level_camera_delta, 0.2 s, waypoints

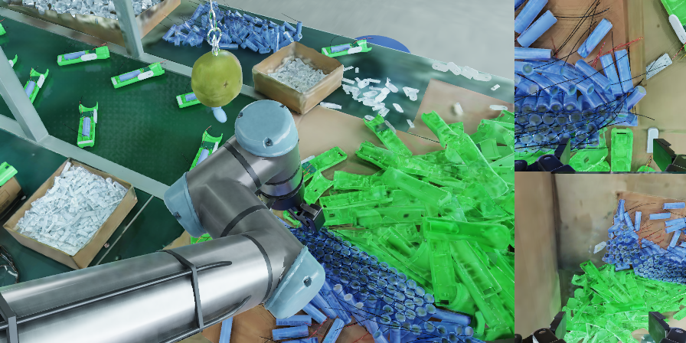R 342 356 63, 23 88 42, -90 3 43, 87. L 62 642 423, 17 96 21, -78 0 62, 88. Camera 773, 0 77 64, 100 0 0

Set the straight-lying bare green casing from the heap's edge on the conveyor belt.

L522514544491500508500
